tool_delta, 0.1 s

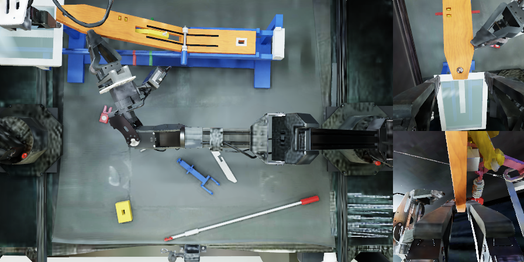R -205 565 195, -34 -20 92, -49 87 1, 12. L -243 494 227, 19 98 -2, -4 -1 -100, 60. Camera 839, 0 100 2, 100 0 0

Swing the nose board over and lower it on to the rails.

R500500500500500500488 L512499509501500500501
